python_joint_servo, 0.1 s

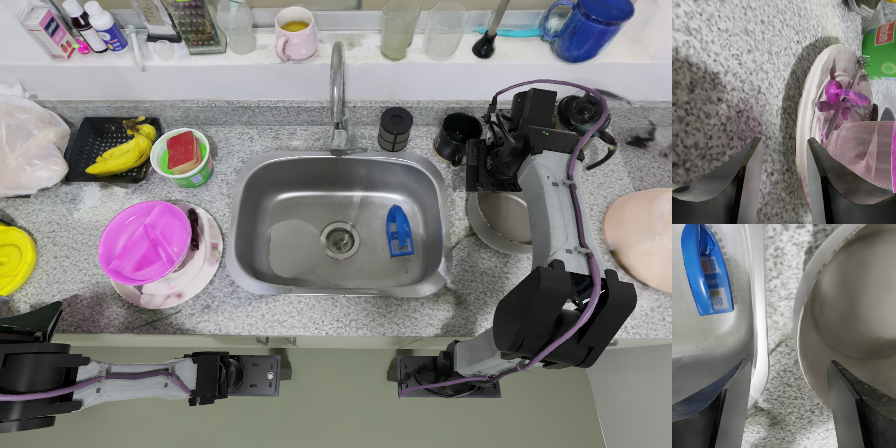R joints -11 97 86 -53 -2 -10, 369 -302 328, 43 -4 -90, -3 -100 3, 50. L joints 95 115 71 -33 66 18, 121 595 245, 91 17 -39, 42 -47 77, 28. Camera 3 -2 978, 40 1 -92, 1 -100 -1
right.servo_j([-0.197, 1.686, 1.495, -0.933, -0.043, -0.167])
right.gripper.move(0.050)
left.servo_j([1.661, 2.015, 1.247, -0.572, 1.158, 0.322])
left.gripper.move(0.028)

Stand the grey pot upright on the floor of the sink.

right.servo_j([-0.186, 1.707, 1.497, -1.016, -0.030, -0.216])
left.gripper.move(0.029)
